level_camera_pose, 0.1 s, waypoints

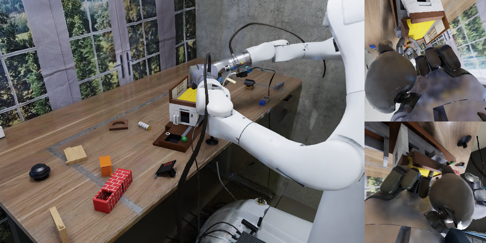R 101 425 998, -26 85 -45, 90 5 -43, 16, tips -66 -147 227, -63 -170 226, -38 -144 129, -10 -143 128, 2 -156 117. L 99 379 938, 1 81 58, -44 -52 73, 67, tips -74 125 224, -73 206 224, -30 148 125, -9 148 127, 6 160 114. Camera 550, 0 48 88, 100 0 0
R525606500474585455590505457016t500500500i500500500m500500500r500500500l500500500 L525595484501581558456448573067t500500500i500500500m500500500r500500500l500500500

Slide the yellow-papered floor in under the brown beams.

R524606500473585455590505456018 L525595484501582557456449574070t500501500
